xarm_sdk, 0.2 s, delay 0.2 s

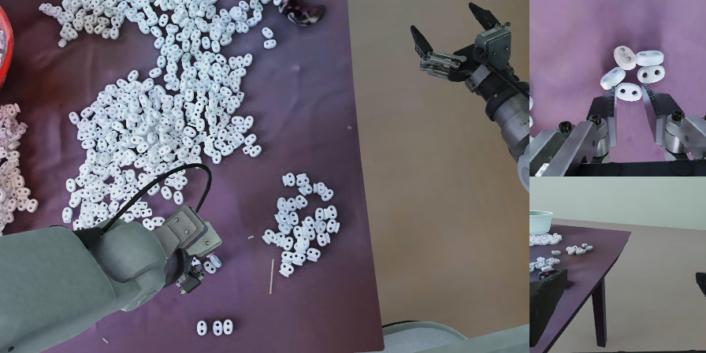R 546 -190 156, 95 18 -24, 19 -98 1, 100. L 276 268 15, 8 -15 -98, -90 -43 0, 21. Camera 135 184 965, 26 -6 -96, -22 -97 0
right.set_servo_cartesian([545.6, -189.5, 156.4, 178.1, -76.0, 12.5])
right.set_gripper_position(850)
left.set_servo_cartesian([276.1, 267.8, 14.8, -179.8, -10.0, -64.7])
left.set_gripper_position(178)

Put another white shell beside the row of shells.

left.set_servo_cartesian([274.4, 268.8, 32.3, -179.8, -10.0, -64.8])
left.set_gripper_position(55)
